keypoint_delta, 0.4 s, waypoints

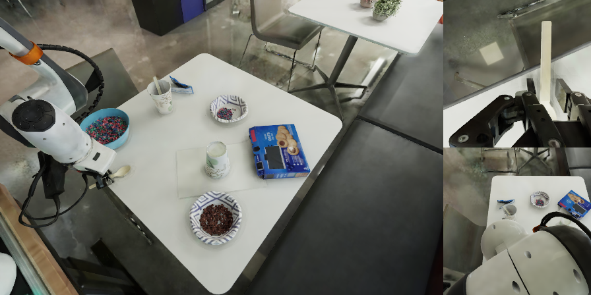R -374 634 325, -6 99 13, -44 -14 88, 29. Camera 650, -1 82 57, 100 1 0

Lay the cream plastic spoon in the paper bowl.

R500500500487497526514505474
